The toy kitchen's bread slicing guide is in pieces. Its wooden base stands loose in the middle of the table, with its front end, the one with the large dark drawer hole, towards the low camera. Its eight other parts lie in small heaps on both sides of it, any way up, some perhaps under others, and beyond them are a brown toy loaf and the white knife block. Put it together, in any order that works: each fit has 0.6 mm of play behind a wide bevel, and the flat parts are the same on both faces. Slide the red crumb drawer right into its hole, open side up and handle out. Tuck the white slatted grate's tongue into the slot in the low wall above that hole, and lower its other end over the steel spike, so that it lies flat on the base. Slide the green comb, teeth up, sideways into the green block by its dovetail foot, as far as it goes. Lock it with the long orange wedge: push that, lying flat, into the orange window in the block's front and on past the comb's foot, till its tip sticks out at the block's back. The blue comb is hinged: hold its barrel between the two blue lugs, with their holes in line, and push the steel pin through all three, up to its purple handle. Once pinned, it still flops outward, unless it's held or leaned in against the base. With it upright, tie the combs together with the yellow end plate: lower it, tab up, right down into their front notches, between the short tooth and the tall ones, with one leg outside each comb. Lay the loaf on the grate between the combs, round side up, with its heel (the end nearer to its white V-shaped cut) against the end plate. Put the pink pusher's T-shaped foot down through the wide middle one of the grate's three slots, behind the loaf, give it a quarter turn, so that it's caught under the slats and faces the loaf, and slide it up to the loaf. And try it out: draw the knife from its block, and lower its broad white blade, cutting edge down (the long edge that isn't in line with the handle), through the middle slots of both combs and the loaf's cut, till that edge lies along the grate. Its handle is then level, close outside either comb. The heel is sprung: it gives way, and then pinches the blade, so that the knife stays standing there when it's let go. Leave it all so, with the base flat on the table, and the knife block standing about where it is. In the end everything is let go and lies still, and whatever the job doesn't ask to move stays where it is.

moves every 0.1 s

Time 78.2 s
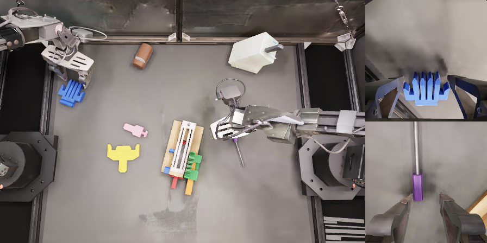C580 R541694278497600504404498472038 L415694318489595470406500533065

R510506500 L497505494
R509504501 L498503496
R509504501 L499502498
R509504500
R509504500
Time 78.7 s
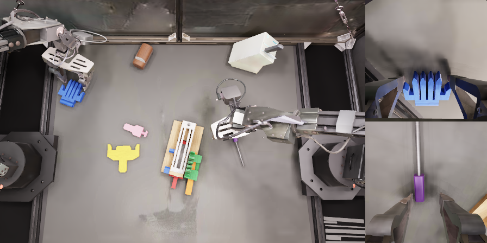C580 R542694278497600504404498472038 L414696316489594468406500534065

R508504500
R505502500
R502501500
hold
hold
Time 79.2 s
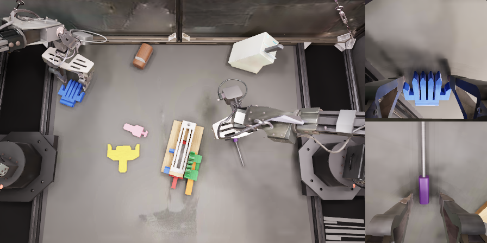C580 R544695278498600504404499472038 L414696316489594468406500534065

R500500500500499500463 L500499500500500500460
R500500500500499500463 L500500500500500500460
R500500500500500500477 L500500500500500500460
R500500500500500500488 L500500500500500500460
R500500500500500500488 L500500500500500500460
